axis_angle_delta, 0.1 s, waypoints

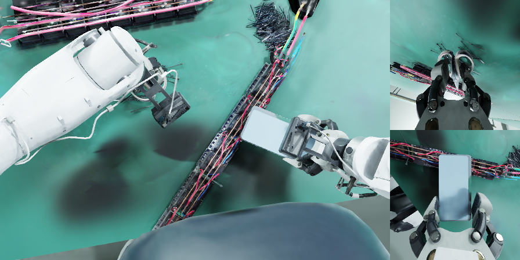R 287 -216 82, 39 51 -77, 84 -54 7, 81. L 468 65 65, 10 -17 -98, -46 86 -20, 22. Camera 196 6 1028, 15 -3 -99, -17 -99 0

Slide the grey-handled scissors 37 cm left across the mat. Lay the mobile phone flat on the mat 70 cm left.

right position: 0.9 10.5 1.1; rotation: 0.51 -0.32 0.80 3.4; gripper: 4.0
left position: 1.2 8.9 0.2; rotation: -0.06 0.00 1.00 13.2; gripper: 0.0
